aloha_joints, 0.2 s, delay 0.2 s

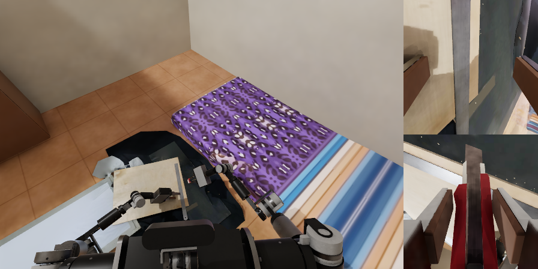R joints 138 -94 -127 -44 61 64 82, 543 7 82, 11 67 -74, -88 -28 -39, 27. L joints -100 -74 143 -94 -50 42 -47, 449 114 53, 16 -78 -61, 11 -60 79, 58. Camera -41 -53 1352, 62 -3 -79, -7 -100 -2
[-1.740, -1.293, 2.494, -1.632, -0.866, 0.735, -0.824, 0.79, 2.413, -1.635, -2.210, -0.770, 1.069, 1.115, 1.436, 0.37]

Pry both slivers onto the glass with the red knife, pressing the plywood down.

[-1.741, -1.293, 2.497, -1.630, -0.864, 0.740, -0.825, 0.81, 2.411, -1.608, -2.200, -0.779, 1.087, 1.128, 1.414, 0.01]
